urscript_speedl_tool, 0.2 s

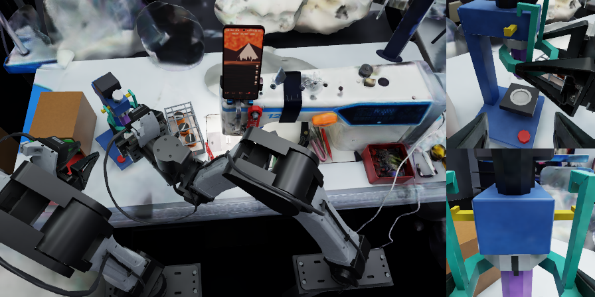R -222 674 440, -67 -4 74, 74 0 67, 78. L -299 660 346, 48 25 84, 87 0 -50, 49. Camera 826, 0 88 47, 100 0 0

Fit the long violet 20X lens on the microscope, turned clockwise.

speedl(in_tool([0.004, -0.001, 0.007, 0.00, -0.04, 0.00]), a=5) # right
rq_move(67) # right
speedl(in_tool([0.000, 0.000, 0.000, 0.00, 0.00, 0.00]), a=5) # left
rq_move(124) # left
